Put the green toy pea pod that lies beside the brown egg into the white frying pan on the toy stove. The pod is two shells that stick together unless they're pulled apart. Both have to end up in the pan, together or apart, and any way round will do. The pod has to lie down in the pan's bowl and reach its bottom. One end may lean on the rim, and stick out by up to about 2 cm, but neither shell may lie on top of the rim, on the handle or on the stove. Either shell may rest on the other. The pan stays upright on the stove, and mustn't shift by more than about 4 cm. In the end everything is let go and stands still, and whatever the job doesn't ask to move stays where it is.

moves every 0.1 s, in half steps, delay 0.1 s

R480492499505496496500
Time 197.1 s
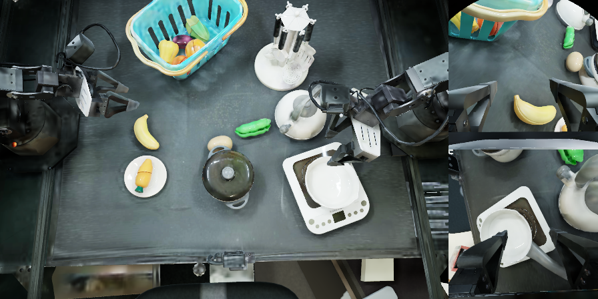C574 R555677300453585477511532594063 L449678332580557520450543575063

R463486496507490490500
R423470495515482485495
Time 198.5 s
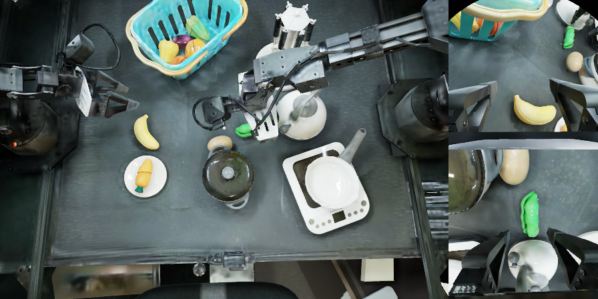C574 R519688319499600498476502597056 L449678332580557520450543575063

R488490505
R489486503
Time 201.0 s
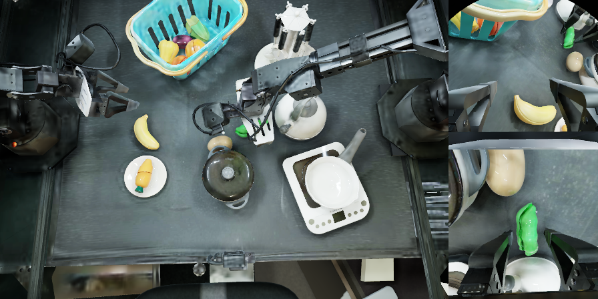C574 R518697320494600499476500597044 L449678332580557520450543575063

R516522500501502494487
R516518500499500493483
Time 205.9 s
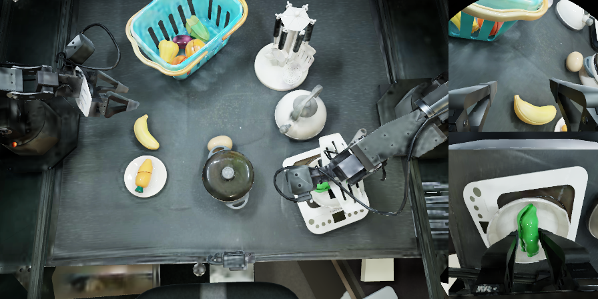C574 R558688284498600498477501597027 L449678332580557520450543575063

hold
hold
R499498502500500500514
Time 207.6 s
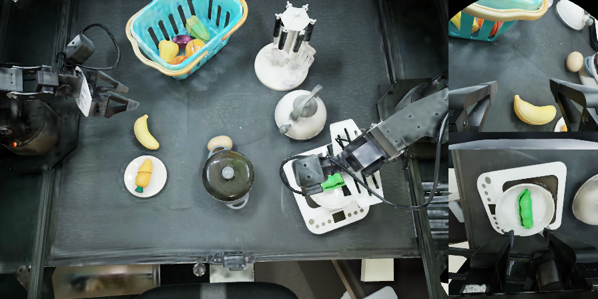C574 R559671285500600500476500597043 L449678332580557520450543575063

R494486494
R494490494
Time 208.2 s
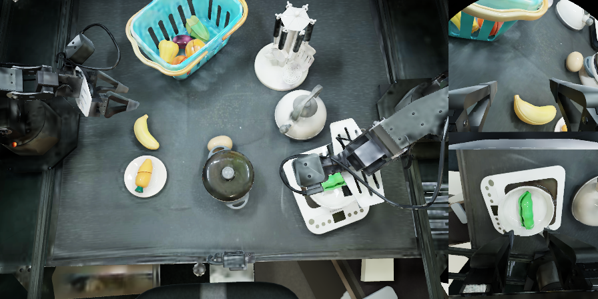C574 R558669284498600498476501597043 L449678332580557520450543575063

hold
hold
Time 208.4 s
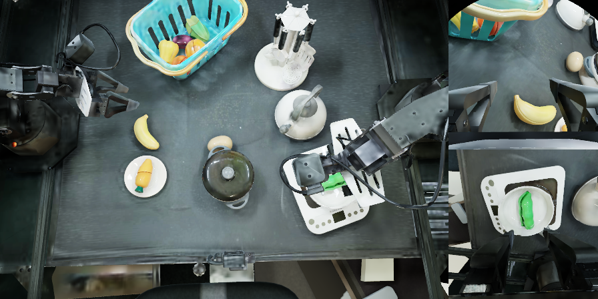C574 R558669284498600498476501597043 L449678332580557520450543575063

hold
hold
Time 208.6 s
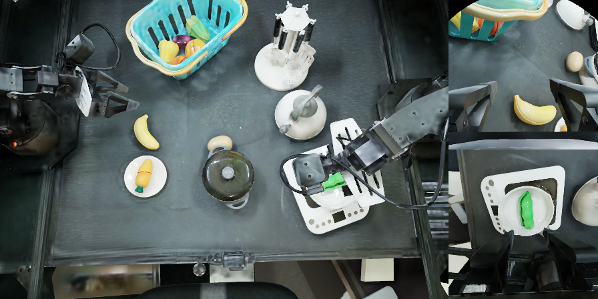C574 R558669284498600498476501597043 L449678332580557520450543575063

hold
hold
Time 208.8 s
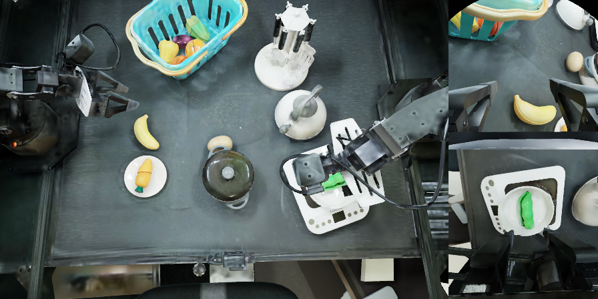C574 R558669284498600498476501597043 L449678332580557520450543575063

hold
hold
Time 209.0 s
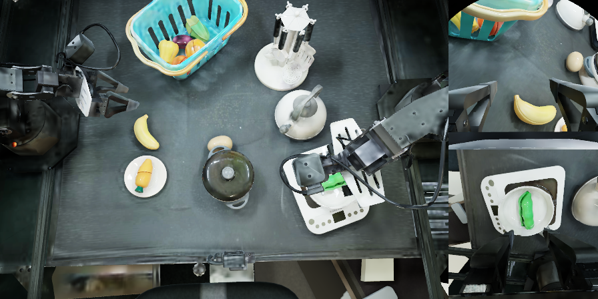C574 R558669284498600498476501597043 L449678332580557520450543575063

hold
hold
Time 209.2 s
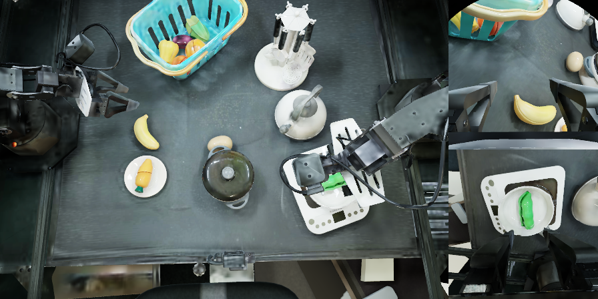C574 R558669284498600498476501597043 L449678332580557520450543575063

hold
hold
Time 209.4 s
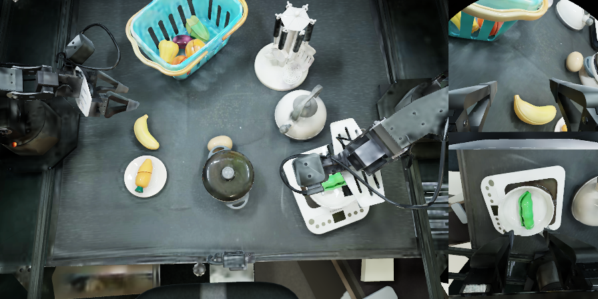C574 R558669284498600498476501597043 L449678332580557520450543575063

done
